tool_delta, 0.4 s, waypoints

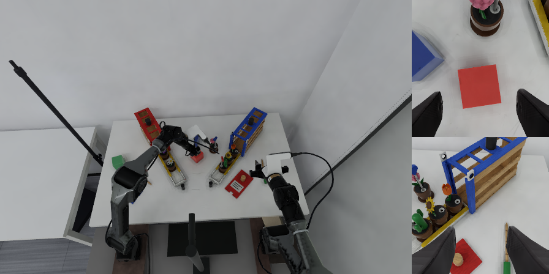R 217 805 412, -10 56 82, 99 0 12, 45. L -78 920 558, 33 92 22, 58 -1 -81, 65. Camera 1032, -2 83 56, 100 2 0

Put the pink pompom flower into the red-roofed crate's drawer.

R500500500500500500499 L552503514490519524500
